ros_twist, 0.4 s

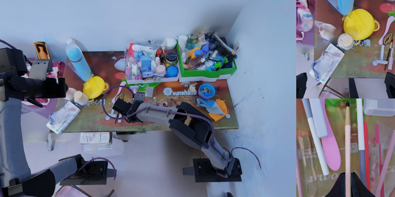R 301 54 14, 50 -8 -86, -12 -99 2, 6. L 276 361 309, 46 2 -89, 2 -100 -1, 90. Camera -23 13 854, 42 -1 -91, -2 -100 0

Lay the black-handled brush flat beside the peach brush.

right_twist: {linear: {x: 0.010, y: -0.006, z: 0.126}, angular: {x: 0.01, y: 0.02, z: 0.08}}
right_gripper: {position: 0.000}
left_twist: {linear: {x: -0.021, y: -0.078, z: -0.085}, angular: {x: -0.03, y: -0.04, z: -0.11}}
left_gripper: {position: 0.020}
